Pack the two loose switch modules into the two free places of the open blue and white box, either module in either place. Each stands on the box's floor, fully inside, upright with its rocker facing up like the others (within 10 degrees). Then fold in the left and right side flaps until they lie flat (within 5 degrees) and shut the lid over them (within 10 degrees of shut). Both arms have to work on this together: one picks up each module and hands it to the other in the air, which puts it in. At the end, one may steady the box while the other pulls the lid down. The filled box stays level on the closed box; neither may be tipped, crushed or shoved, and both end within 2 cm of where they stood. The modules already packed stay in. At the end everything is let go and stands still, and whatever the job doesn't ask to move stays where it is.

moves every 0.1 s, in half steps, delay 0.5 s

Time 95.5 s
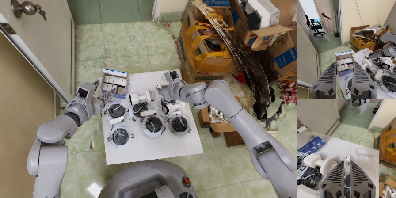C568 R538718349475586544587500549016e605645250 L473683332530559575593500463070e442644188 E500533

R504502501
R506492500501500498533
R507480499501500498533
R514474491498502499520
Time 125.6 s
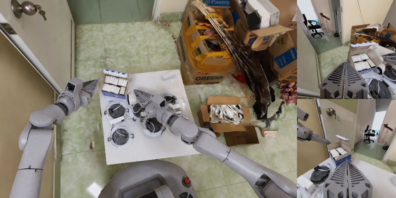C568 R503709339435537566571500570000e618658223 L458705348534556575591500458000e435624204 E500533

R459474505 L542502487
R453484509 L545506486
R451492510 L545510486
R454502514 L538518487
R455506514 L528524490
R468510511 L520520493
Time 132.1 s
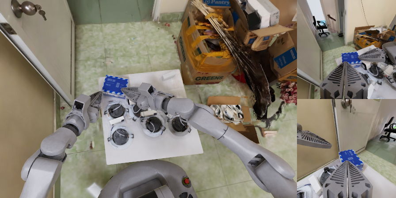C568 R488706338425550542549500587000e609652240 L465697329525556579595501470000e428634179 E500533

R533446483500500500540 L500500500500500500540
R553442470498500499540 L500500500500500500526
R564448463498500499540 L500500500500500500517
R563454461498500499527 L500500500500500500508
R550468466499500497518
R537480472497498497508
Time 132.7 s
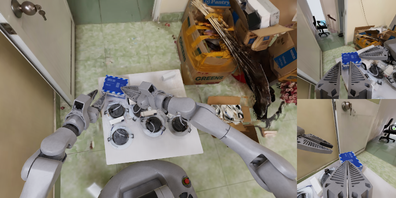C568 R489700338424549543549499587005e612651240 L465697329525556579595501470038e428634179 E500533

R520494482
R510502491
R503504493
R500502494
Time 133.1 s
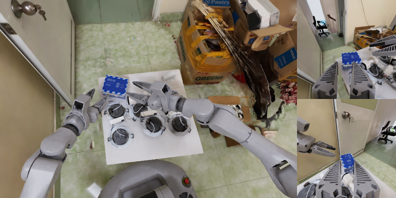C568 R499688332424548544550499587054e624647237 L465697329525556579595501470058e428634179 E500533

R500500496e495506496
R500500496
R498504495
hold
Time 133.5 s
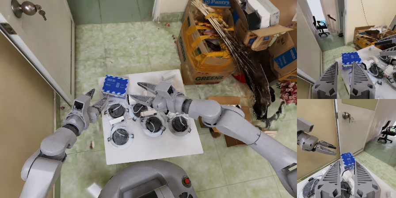C568 R503686330425550543549499587058e628645236 L465697329525556579595501470059e428634179 E500533

hold
hold
hold
hold
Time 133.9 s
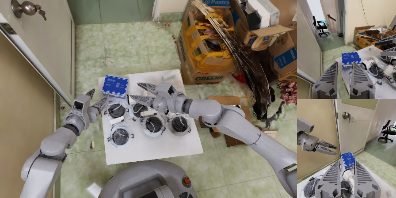C568 R503686330424550542549500587058e628645236 L465697329525556579595501470059e428634179 E500533

hold
hold
hold
hold
hold
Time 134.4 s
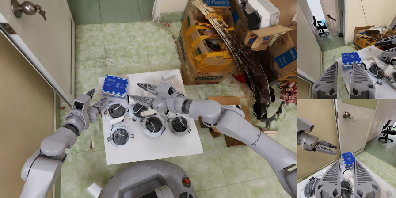C568 R503686330425550542549500587058e628645236 L465697329525556579595501470059e428634179 E500533

hold
hold
hold
hold
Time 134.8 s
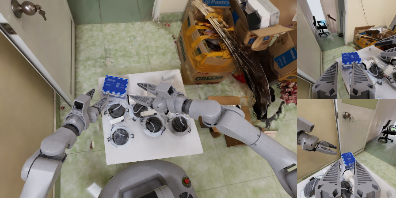C568 R503686330424550542549500587058e628646236 L465697329525556579595501470059e428634179 E500533

hold
hold
hold
hold
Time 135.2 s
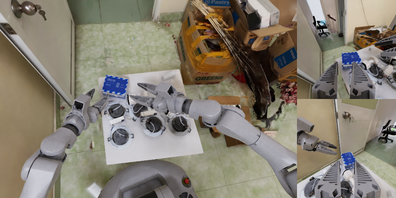C568 R503686330424550542549500587058e628646236 L465697329525556579595501470059e428634179 E500533

done
